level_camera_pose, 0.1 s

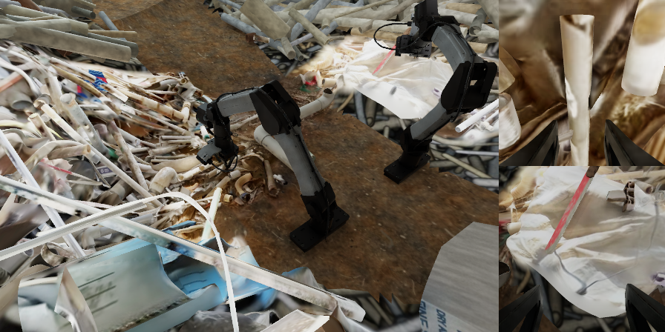R 592 550 1195, 13 68 72, 99 -2 -16, 71. L -92 837 899, 0 100 1, -69 -1 73, 41. Camera 859, 0 69 72, 100 0 0
R648638549513568572599498484071 L477709475500600501431499573041

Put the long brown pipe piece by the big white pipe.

R646638545510572569599499487072 L478710474500600501431499573040
